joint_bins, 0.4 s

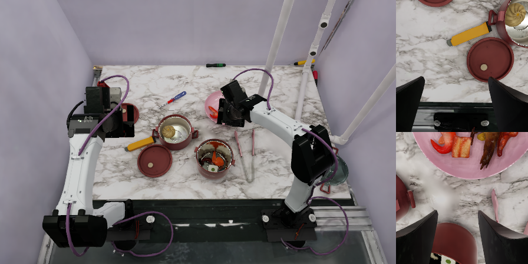R joints 31 103 81 -39 8 35, 363 -82 104, 47 14 -87, -4 -98 -18, 57. L joints -1 67 73 -62 -1 0, 259 310 225, 57 1 -82, 2 -100 0, 86. Camera -169 51 972, 49 -2 -87, -1 -100 1

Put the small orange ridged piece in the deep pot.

115 145 115 162 122 123 169 128 128 128 128 128 128 255
